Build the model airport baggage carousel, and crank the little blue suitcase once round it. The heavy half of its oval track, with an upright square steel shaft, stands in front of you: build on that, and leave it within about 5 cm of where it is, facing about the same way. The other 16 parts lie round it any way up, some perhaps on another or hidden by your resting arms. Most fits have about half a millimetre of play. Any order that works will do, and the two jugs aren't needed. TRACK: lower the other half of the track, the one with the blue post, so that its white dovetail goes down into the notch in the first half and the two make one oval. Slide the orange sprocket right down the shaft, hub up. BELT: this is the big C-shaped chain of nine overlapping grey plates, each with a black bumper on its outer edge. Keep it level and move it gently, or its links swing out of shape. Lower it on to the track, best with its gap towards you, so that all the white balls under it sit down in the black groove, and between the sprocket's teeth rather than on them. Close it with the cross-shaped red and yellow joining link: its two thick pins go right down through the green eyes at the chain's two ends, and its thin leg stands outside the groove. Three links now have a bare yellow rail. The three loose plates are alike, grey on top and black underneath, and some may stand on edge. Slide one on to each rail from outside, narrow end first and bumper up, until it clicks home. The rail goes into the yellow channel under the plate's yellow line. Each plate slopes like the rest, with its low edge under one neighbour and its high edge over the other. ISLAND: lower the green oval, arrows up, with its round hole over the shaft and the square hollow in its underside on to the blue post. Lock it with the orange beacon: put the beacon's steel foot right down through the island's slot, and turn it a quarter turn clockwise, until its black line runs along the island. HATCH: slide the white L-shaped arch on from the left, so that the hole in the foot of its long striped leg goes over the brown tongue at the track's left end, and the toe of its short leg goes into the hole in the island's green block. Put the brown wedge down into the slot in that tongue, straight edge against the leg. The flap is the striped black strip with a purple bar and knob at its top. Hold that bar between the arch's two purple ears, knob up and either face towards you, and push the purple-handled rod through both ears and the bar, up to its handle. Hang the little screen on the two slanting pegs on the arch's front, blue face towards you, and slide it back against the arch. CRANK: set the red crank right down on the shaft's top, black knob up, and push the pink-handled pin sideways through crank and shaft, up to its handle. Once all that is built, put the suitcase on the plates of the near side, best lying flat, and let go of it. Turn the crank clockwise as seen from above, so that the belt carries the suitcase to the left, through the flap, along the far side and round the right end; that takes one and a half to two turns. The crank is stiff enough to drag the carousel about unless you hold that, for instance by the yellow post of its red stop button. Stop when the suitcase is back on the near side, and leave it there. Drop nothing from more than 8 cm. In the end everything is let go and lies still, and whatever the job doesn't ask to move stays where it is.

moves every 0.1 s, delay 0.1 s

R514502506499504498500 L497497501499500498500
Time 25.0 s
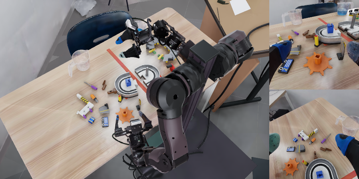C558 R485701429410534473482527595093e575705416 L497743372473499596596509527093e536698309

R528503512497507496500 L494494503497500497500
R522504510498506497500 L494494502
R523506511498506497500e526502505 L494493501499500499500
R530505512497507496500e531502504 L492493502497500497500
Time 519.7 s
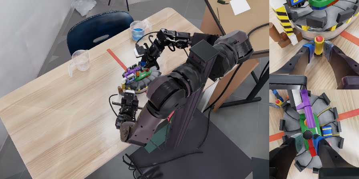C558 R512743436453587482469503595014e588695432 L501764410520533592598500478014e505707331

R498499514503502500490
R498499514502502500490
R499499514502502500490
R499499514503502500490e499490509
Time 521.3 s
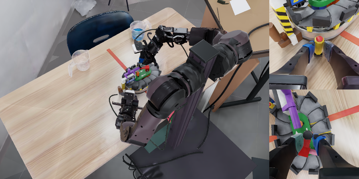C558 R511743441452586482473505596014e586690436 L501764410520533592598500478014e505707331

R505500512504502499490
R505500511503502498490
R504501509503501498490
R503501504
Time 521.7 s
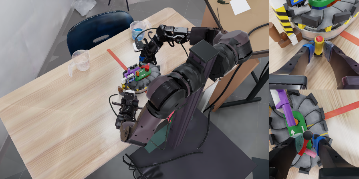C558 R512743445453587487475501597014e587690437 L501764410520533592598500478014e505707331

R499499497
R498500495
R498500495
R498500495
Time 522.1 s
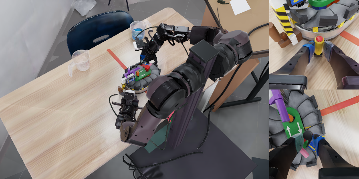C558 R512743446453587487475501597014e587689437 L501764410520533592598500478014e505707331

R498499496
R498500496
R498500496
R498500496
R498500496
R498500497
R499500497
R499500498
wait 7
R502500503500502500490
R504500506
R506500508500504500490
R510500512500506500490
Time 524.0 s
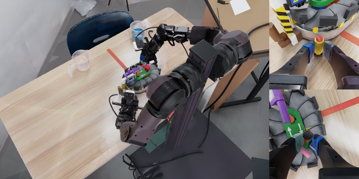C558 R512743446452587487477502597014e588690437 L501764410520533592598500478014e505707331

R513500511500506500490
R517500513501506499490
R519500511501506498490e517493504
R520501509501506498490e517493503
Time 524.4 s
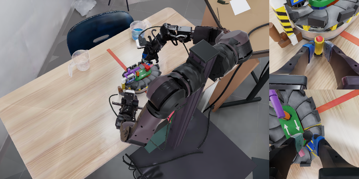C558 R516742449449586491486502599014e592689437 L501764410520533592598500478014e505707331

R521501505501505498490
R519501501501505498490
R517501499500504498490
R515501497
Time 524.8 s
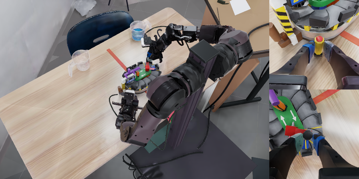C558 R522742450450586496493501600014e598688437 L501764410520533592598500478014e505707331

R513501496500502499490
R511501495
R509501495
R508501495500501499490
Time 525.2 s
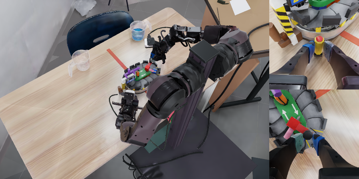C558 R525742448450586497495501600014e601687437 L501764410520533592598500478014e505707331

R507501495
R507501494
R507501493
R506501493
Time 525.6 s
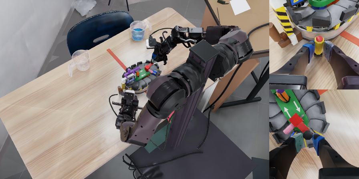C558 R527742447450586498497500600014e603687436 L501764410520533592598500478014e505707331

R506501493
R505501492
R505501491
R504501491
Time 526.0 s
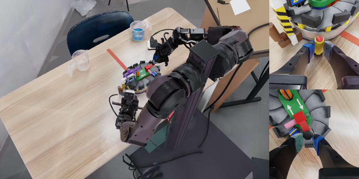C558 R528742445450587499497500600014e605687436 L501764410520533592598500478014e505707331

R503501491
R503501491
R502501489
R502501488499497499490
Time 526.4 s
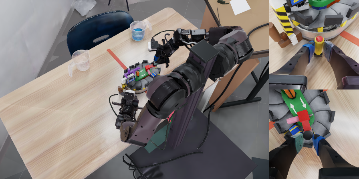C558 R528742443450587499498500600014e606687435 L501764410520533592598500478014e505707331

R501501487499496499490
R500501487499496499490
R500501488499497499490
R499501487498497500490
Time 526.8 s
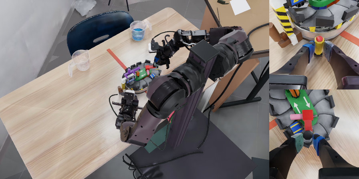C558 R529743442451587499496499600014e606687435 L501764410520533592598500478014e505707331

R498501485498496500490
R498501486498496500490
R498501488498497500490
R498501490498497500490
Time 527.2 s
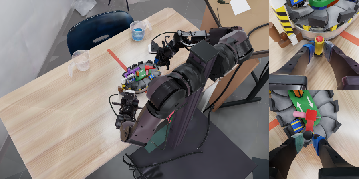C558 R529743440451587498494499600014e606687435 L501764410520533592598500478014e505707331

R498501490498497500490
R498501490498498500490
R498501491498498500490
R498500491498497501490
R498500491498497501490
R498501491498497500490
R498501491
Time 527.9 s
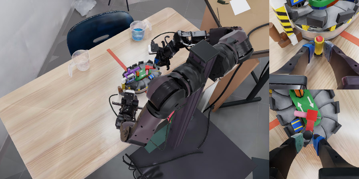C558 R529743440451587498494499600014e606687435 L501764410520533592598500478014e505707331

R498500492
R498500492
R498501492
R498500492
R498500492
R498500493
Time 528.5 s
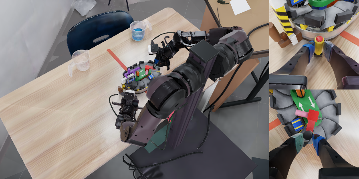C558 R529743439451587497493499600014e606687435 L501764410520533592598500478014e505707331

R498500495
R498500495
R498500495
R498500495
R498500495
R498500495
R498500495
R498500495
R498500495
R498500495
R497500493
R495500490499497501490
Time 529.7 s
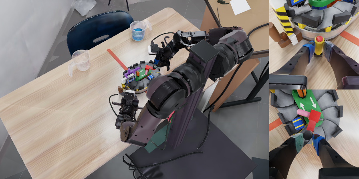C558 R529743439452587497493500600014e606688435 L501764410520533592598500478014e505707331

R493500488499496501490
R491500488499495501490
R493500493500497501490
R493500495500498500490
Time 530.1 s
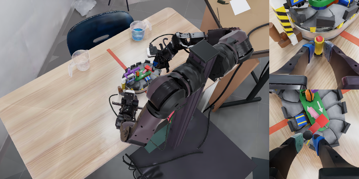C558 R526743435451587494487500599014e604688435 L501764410520533592598500478014e505707331

R493500496500497500490
R493500497
R493500498500498500490
R493500498500497500490
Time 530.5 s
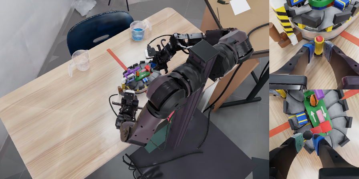C558 R524743433451587492484500599014e602689435 L501764410520533592598500478014e505707331

R495500500
R498500501
hold
hold
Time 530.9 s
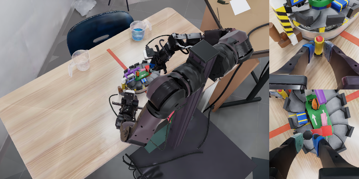C558 R523743433452587491482500598014e601689435 L501764410520533592598500478014e505707331

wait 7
R499500502
R499500502
R500500501
hold
R501500501500500500514 L500500500500500500514
R501500501500500500513 L500500500500500500513
R500500501500500500510 L500500500500501500510
R498497503
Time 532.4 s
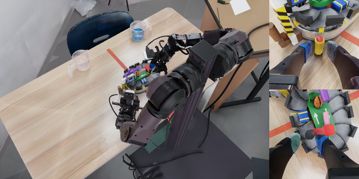C558 R524744432453588490481502598026e601689435 L501764409520533592598500479026e505707331

R497496503
R497496503
R501490503 L499496492
R505485504 L497494485
R509478504 L495487476
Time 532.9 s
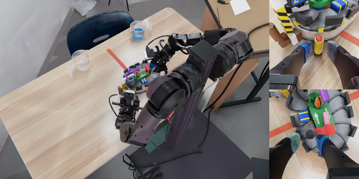C558 R525742432453587489481502598026e602688436 L501763408521533592597500478026e504705328

R510472506 L494481472
R510465507 L494475469
R511461508 L494472466
R510459508502501502500 L494471466
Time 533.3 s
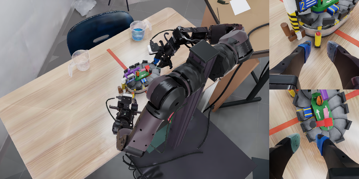C558 R529730432453588487480504598026e607683437 L498752397521532592598499478026e501697317

R511458509503501502500 L494473467
R508468508503501501500 L497485479
R504479507 L500496491
R502486504
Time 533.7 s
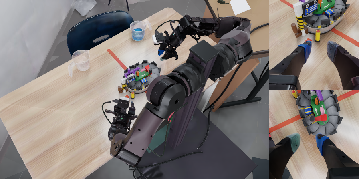C558 R533718434453587489481502598026e611678438 L497745389521533592597500477026e499688310

R502488503
R502489503e502501498
R501490503e502502498
R501492500
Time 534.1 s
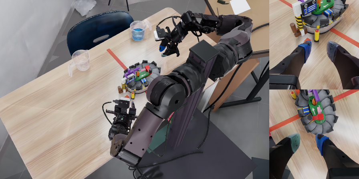C558 R534714435452587491482500598026e612677438 L497745389521533592597500478026e499688310

R502493499
R501495500
R501497501
R500497501
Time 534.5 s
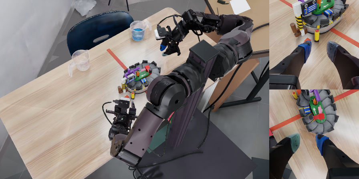C558 R534713434453587490482502598026e612677438 L497745389521533592598500478026e499688310

R499497501
R499498501
R499498501
R499498501
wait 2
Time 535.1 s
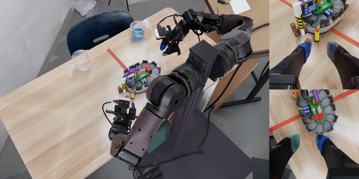C558 R534713435452587490482501598026e612677438 L497745389521533592598500478026e499688310

hold
hold
hold
hold
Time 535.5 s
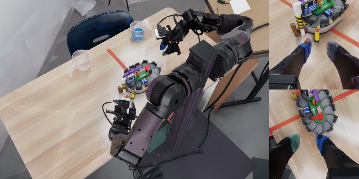C558 R534713435452587490482501598026e612677438 L497745389521533592598500478026e499688310

hold
hold
hold
hold
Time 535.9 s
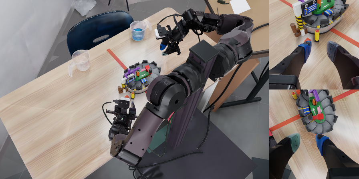C558 R534713435452587490482501598026e612677438 L497745389521533592598500478026e499688310

hold
hold
hold
hold
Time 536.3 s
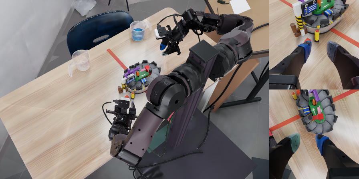C558 R534713435452587490482501598026e612677438 L497745389521533592598500478026e499688310

done
